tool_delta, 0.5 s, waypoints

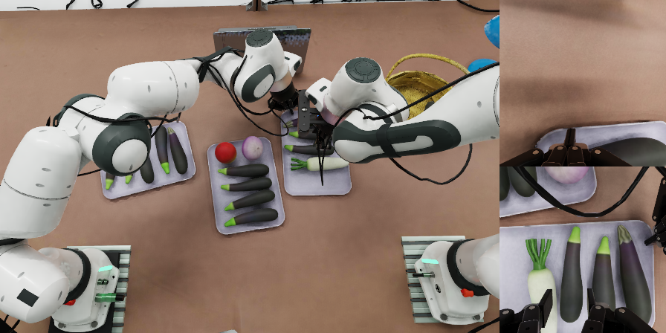R 199 913 404, -8 100 2, 3 -2 100, 43. L 138 997 543, 34 94 -6, 94 -33 11, 0. Camera 1025, 0 95 32, 100 0 0

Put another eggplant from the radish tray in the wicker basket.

R528496512501503507501 L499495506501499500501
